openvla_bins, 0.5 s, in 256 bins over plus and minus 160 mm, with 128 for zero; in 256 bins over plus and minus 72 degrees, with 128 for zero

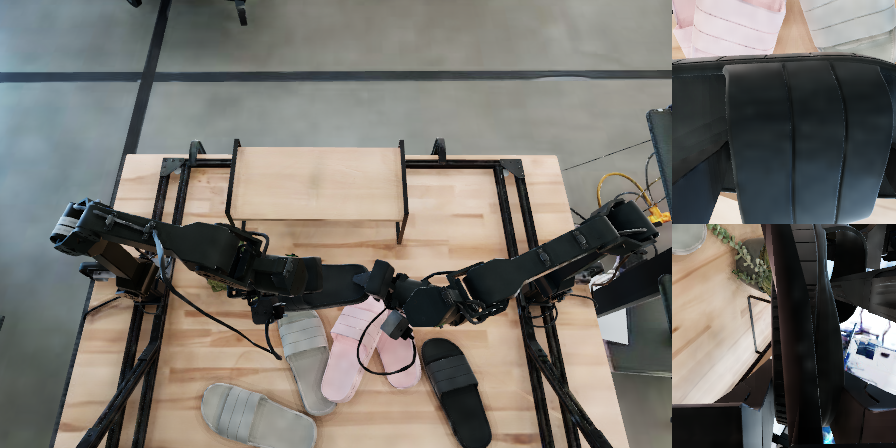R 48 107 828, -81 -16 56, -47 -39 -79, 19. L -86 115 848, 38 26 89, -93 13 35, 79. Camera 1047, 0 -43 -90

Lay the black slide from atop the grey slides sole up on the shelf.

128 128 129 128 128 128 0 112 112 94 128 133 124 255
